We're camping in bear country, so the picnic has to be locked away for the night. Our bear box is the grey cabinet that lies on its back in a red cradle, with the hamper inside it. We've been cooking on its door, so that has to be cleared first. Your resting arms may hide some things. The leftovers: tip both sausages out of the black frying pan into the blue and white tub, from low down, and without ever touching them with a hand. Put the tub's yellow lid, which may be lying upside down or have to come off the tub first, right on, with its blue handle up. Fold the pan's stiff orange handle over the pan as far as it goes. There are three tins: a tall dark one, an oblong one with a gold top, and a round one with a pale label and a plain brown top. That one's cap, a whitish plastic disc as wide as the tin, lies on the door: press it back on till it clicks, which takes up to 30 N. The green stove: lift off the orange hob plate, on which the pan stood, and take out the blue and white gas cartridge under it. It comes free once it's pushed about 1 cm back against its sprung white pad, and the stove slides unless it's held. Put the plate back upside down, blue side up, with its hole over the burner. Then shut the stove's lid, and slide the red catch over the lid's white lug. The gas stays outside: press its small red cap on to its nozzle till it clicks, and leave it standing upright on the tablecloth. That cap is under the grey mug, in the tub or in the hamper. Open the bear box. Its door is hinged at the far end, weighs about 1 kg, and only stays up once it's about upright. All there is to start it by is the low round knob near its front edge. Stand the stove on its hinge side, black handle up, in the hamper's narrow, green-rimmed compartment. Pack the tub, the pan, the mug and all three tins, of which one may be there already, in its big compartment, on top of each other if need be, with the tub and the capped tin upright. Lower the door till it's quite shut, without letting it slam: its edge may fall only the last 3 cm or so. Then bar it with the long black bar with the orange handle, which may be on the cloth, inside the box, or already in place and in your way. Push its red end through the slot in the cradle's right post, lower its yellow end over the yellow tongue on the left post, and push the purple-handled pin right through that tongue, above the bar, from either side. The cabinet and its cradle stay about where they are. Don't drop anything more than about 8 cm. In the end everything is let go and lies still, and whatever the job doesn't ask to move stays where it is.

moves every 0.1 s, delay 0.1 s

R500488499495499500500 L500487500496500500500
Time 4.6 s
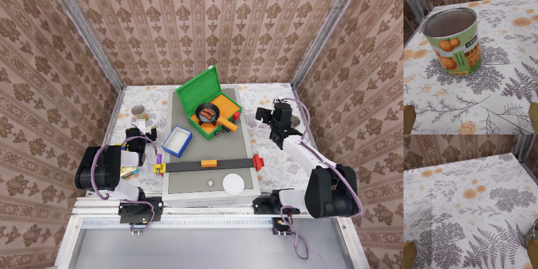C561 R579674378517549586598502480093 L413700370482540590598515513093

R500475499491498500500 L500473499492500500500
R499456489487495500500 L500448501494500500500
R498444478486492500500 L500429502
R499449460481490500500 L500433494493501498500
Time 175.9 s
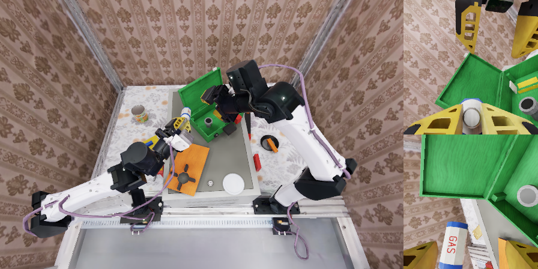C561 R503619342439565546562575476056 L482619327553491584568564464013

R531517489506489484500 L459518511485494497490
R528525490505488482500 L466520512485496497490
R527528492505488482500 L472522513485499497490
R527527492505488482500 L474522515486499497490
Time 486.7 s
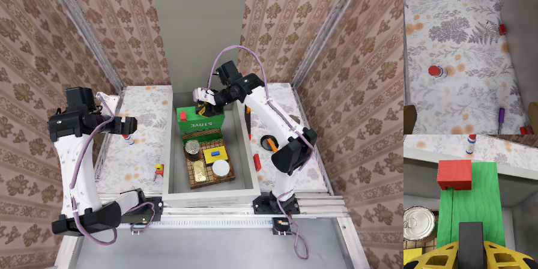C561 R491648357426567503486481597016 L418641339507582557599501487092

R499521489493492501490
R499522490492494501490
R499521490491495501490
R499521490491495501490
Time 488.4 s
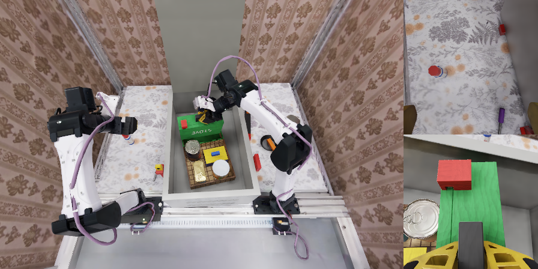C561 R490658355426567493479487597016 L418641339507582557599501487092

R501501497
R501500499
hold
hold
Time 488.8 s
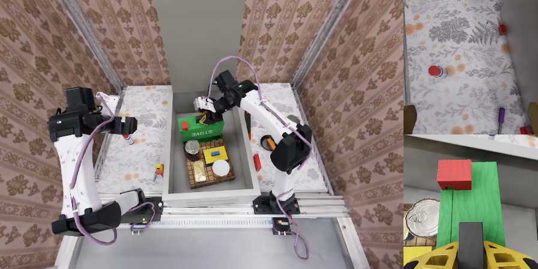C561 R491658354426567491478490597016 L418641339507582557599501487092

R500498501
R499497501
R499497501
R499497501
R499497501
R499497501
R499498501
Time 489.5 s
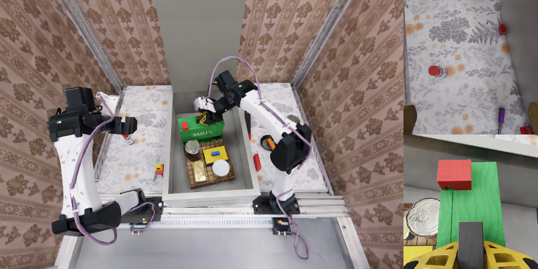C561 R491659354427567491478490597016 L418641339507582557599501487092

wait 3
R500501501
R499502501501500501490
R499505501
R499508501
R499510501
R499511500
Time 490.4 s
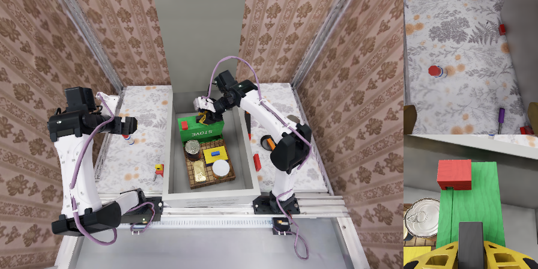C561 R491659354426567491479489597016 L418641339507582557599501487092

R499508500
R499505500
R499505500
R500507500
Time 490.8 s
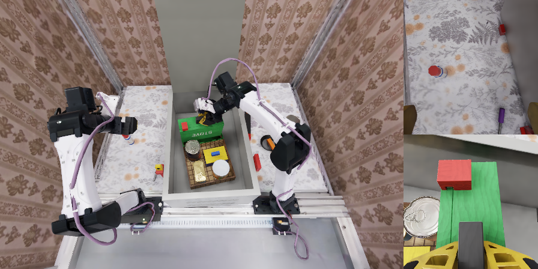C561 R490661354426567491479489597016 L418641339507582557599501487092

R500511499
R500512499
R500511499
R500508500
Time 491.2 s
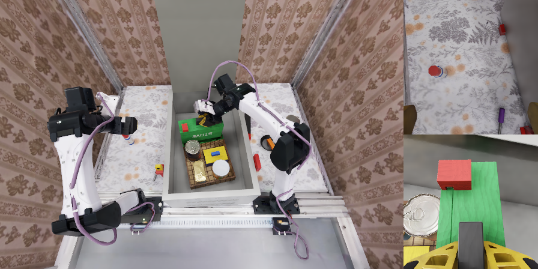C561 R491664354427568490478490597016 L418641339507582557599501487092

R501504499
R502502498
R504501496
R506499495
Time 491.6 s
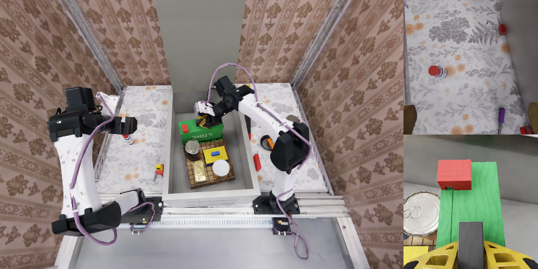C561 R491666354427568490478491597016 L418641339507582557599501487092

R507498494
R509498494
R510498493
R510499493
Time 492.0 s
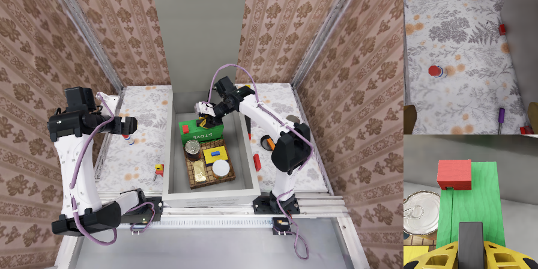C561 R491666354426567490478490597016 L418641339507582557599501487092

R509499494
R509499494
R508501496499501499490
R507504497
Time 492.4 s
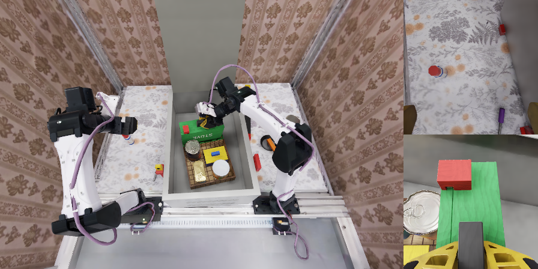C561 R491666354426566490478489597016 L418641339507582557599501487092

R506507498497501498490
R505511499496501498490
R505514500496501497490
R504517502495501497490
R502521503494501496490
R501525504493501495490
R501529505493501495490
R500532505493501495490
R501533504493501495490
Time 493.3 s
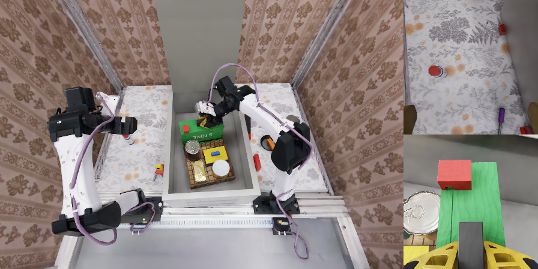C561 R491666354426566489478491597016 L418641339507582557599501487092

R501535505493501494490
R501537505493501494490
R501540506493501493490
R501541506494501492490
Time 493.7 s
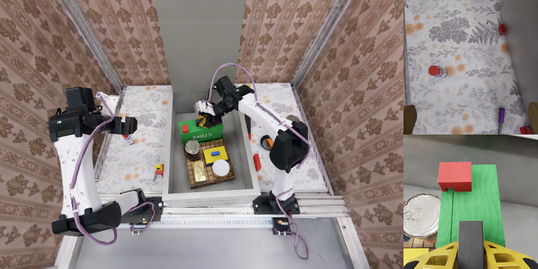C561 R490666355425565488477492597016 L418641339507582557599501487092

R501544506494501492490
R501544506494501492490
R502544505495501492490
R502544505495501491490
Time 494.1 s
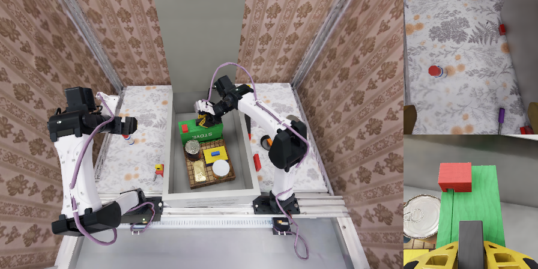C561 R490666355425565487477494597016 L418641339507582557599501487092

R502544505495501491490
R503544505495501491490
R503544506496501491490
R503544505496501491490
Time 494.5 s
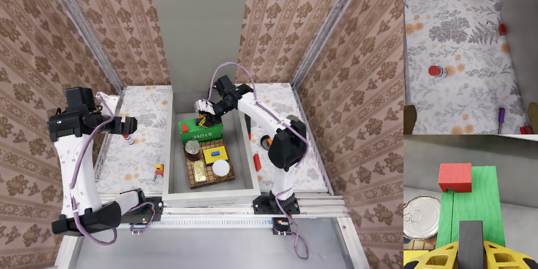C561 R490666355425564486477494597016 L418641339507582557599501487092

R503544505496501491490
R503544505496501490490
R503544505496501491490
R504544505496501490490
R504544505496502490490
R504544505496502491490
R500500500500500500490
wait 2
R499502500
R499499499
R500496500499500499490
R501491500500501497490
R502489498500501496490
R505490495502501493490
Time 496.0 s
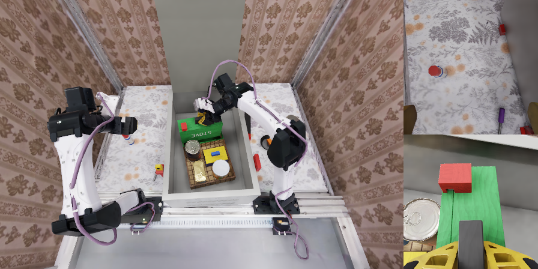C561 R489663356424564487478493597016 L418641339507582557599501487092

R507494493503502490490
R507497492504501489490
R507497491505501490490
R507497493504500492490
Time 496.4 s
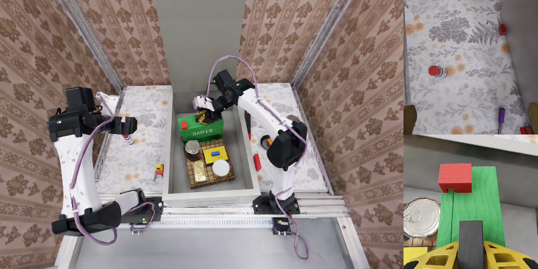C561 R490660356427568490478491597016 L418641339507582557599501487092

R506498495503500494490
R506496496503500496490
R504497496503500497490
R504498496502500497490
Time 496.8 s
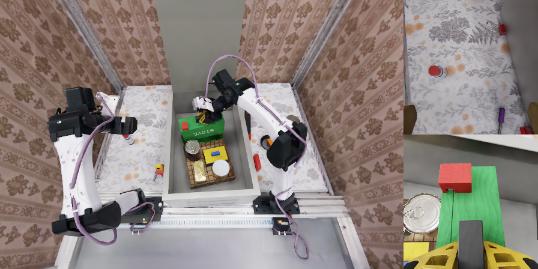C561 R490660356430571491478490597016 L418641339507582557599501487092

R504498496502500497490
R503497495
R502496496
R502495497
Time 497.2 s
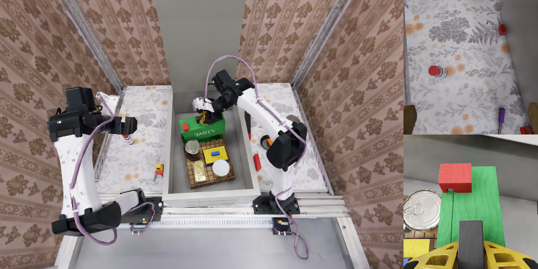C561 R491661355432573491477490597016 L418641339507582557599501487092

R502494498
R502494498
R501494499
R501495499
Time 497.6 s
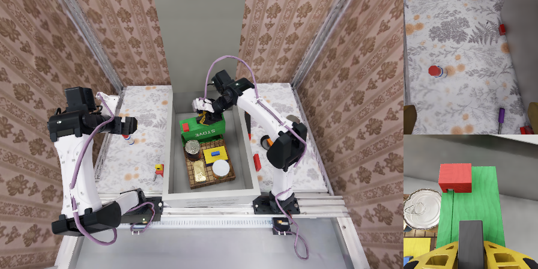C561 R491661355432573492477490597016 L418641339507582557599501487092

R500498499
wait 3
R500502500499501502490
R500503501499501504490
R500506501499500506490
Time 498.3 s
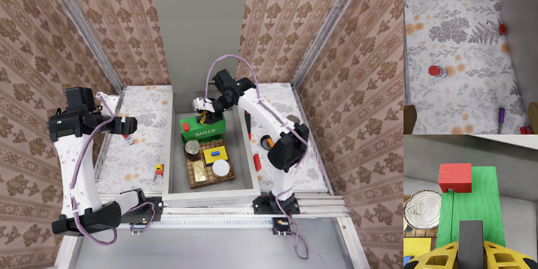C561 R492660354432573492477489597016 L418641339507582557599501487092

R498505503499500508490
R495503505499500508490
R495500507500500508490
R496497507500500507490
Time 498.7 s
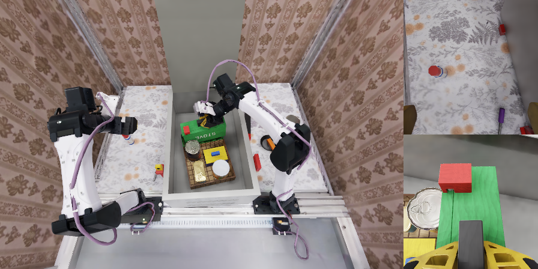C561 R492663352431572490477491597016 L418641339507582557599501487092

R497497506500500506490
R497499505500500505490
R498501505500500505490
R498505505500501505490
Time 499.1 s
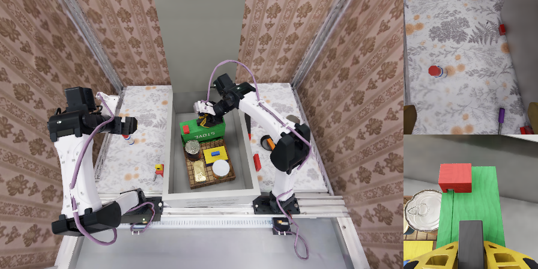C561 R492663353430570490477490597016 L418641339507582557599501487092

R498507504500501505490
R498505505500501505490
R497503505500501505490
R497500504500501504490
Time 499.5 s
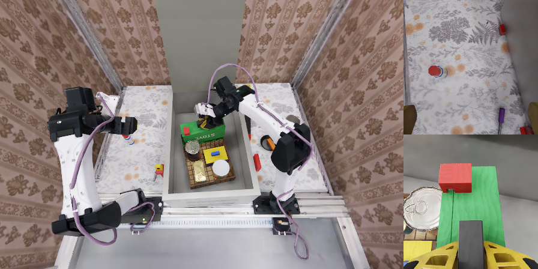C561 R492666353429570490477490597016 L418641339507582557599501487092

R496498503500501504490
R495496501499501504490
R494497499499501504490
R494497498499501504490
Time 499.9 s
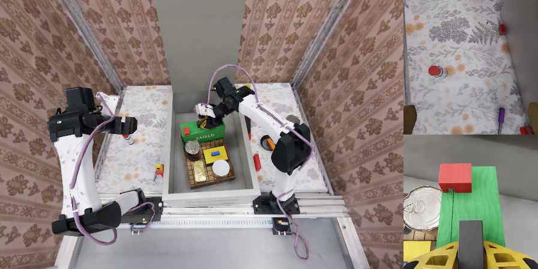C561 R492667353429570491477489597016 L418641339507582557599501487092

R493498497499501504490
R492497497499501504490
R491497496499500504490
R492498497499500503490
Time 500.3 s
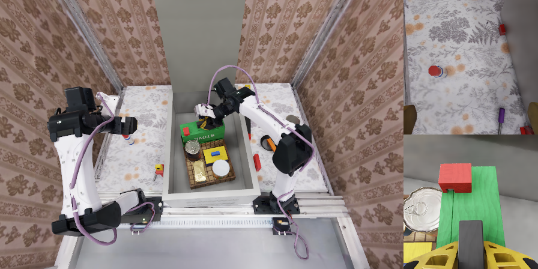C561 R491666352429569491478489597016 L418641339507582557599501487092

R493499498499500503490
R495502499498500503490
R495504501497500503490
R495507502496500503490
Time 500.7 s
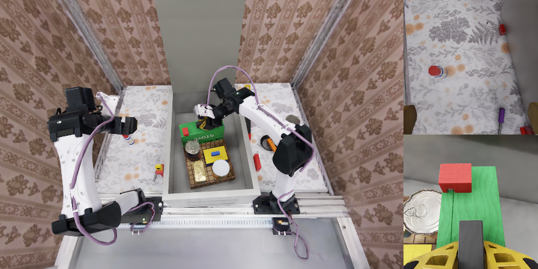C561 R491666352428569492477488597016 L418641339507582557599501487092

R496510503494500503490
R496514505493500503490
R495517506492500503490
R495521506492500503490
R495525508491500503490
R496529509490500503490
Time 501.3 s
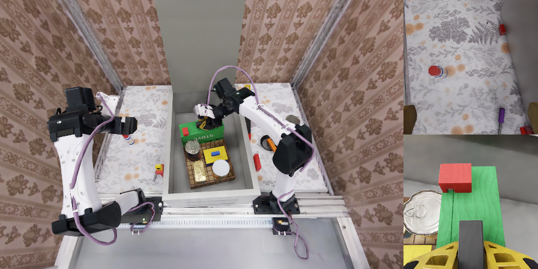C561 R491666352428568491477489597016 L418641339507582557599501487092

R496532510490500503490
R497530509491500502490
R497528508491500502490
R497527508491500502490
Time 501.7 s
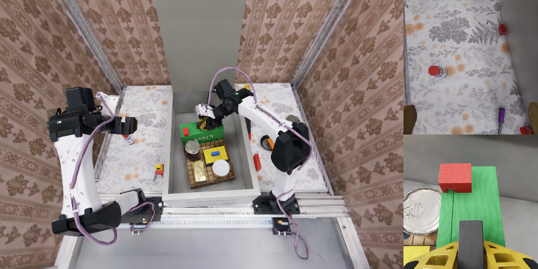C561 R491669353427567489478492597016 L418641339507582557599501487092

R497528508491500502490
R498529508491500502490
R498529508492500502490
R497525507493500502490
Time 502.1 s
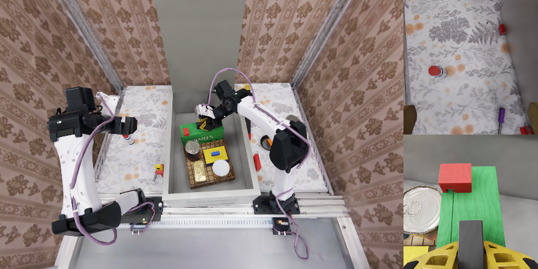C561 R491672354427567487478494597016 L418641339507582557599501487092

R497523506493500501490
R497521506494500501490
R497521505494500501490
R497520505494500502490
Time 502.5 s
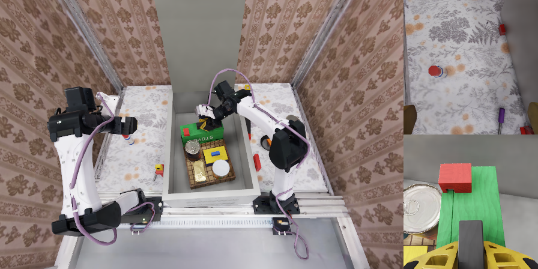C561 R491673354427567487478495597016 L418641339507582557599501487092

R497520505494500501490
R498519505494500501490
R499513503496500501490
R500504501
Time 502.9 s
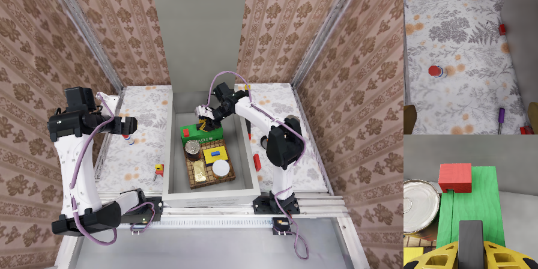C561 R490677356426566484478499598016 L418641339507582557599501487092

hold
R499501499
R499501499
R499501499
R499501499
hold
R499501499
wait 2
R500501499500500499514
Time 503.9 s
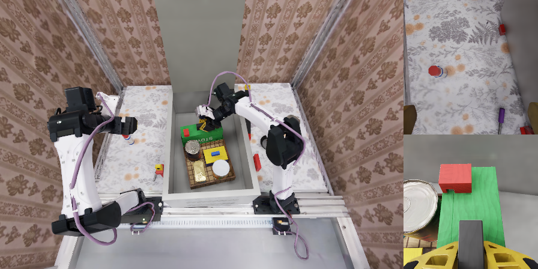C561 R490677356425565484478500598016 L418641339507582557599501487092

R500501499500500499514
R501501500500500499512
R504504500499501497500
R505505499499501496500
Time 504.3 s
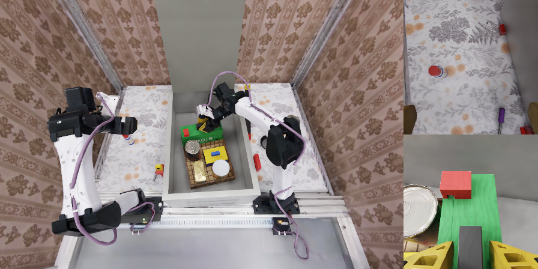C561 R489676356423562483477499597029 L418641339507582557599501487092

R504505499499501496500
R504501499498501495500
R505497499497501495500
R504489501497502496500
R503483502498503496500
R509476504498506496500
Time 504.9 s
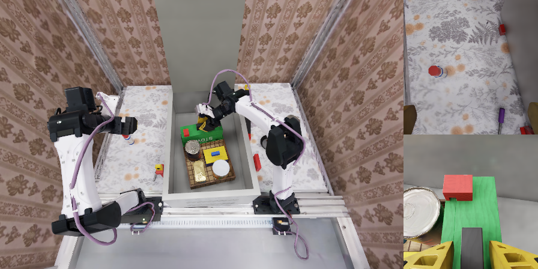C561 R489674356424562483477499597029 L418641339507582557599501487092

R515471506497510496500
R526470511496515495508
R536468516497520495508
R535468515498519495500
